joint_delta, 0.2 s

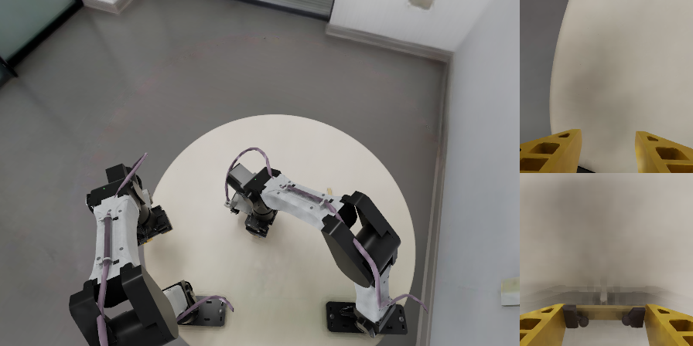R joints 48 115 80 -56 1 -20, 241 41 26, -1 -2 -100, 93 -37 0, 50. L joints 27 76 51 -66 0 -3, 178 323 85, -1 -1 -100, 51 -86 0, 34. Camera -22 43 835, 46 2 -89, 4 -100 0

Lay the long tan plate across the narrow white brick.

R500503496503500498494 L500500500500500500501
